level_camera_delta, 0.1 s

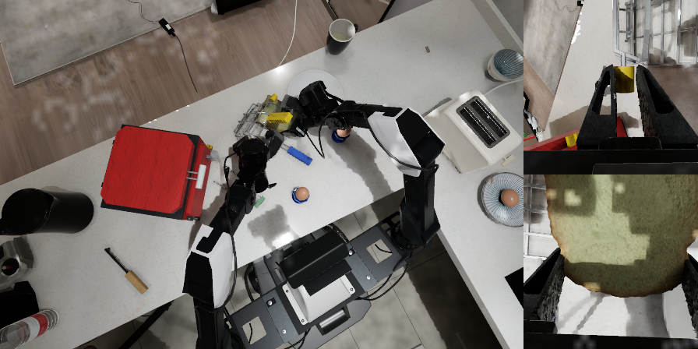R 102 814 325, -47 85 24, 46 1 89, 79. L -41 727 235, -15 62 77, 64 66 -40, 16. Camera 865, 0 98 18, 100 0 0

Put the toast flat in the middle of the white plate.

R555486538500502500496 L527524482500501500496
